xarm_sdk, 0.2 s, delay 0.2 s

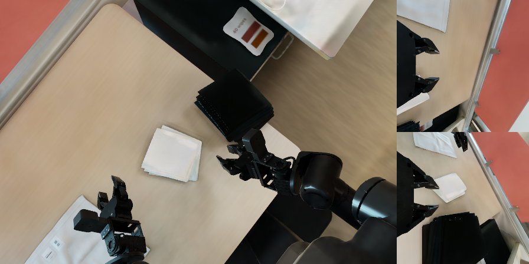R 261 -149 144, 65 19 -73, -16 -91 -38, 43. L 478 144 151, 71 -26 -66, -4 -94 33, 64. Camera 341 -105 1137, 3 -5 -100, -78 -62 1
right.set_servo_cartesian([261.3, -148.7, 144.2, -152.8, -34.3, -26.2])
right.set_gripper_position(338)
left.set_servo_cartesian([478.0, 144.0, 151.5, 153.7, -42.8, 16.3])
left.set_gripper_position(507)

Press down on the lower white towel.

right.set_servo_cartesian([266.9, -104.2, 124.0, -146.0, -22.2, -36.2])
right.set_gripper_position(34)
left.set_servo_cartesian([435.7, 105.9, 139.9, 149.2, -27.0, 20.2])
left.set_gripper_position(288)
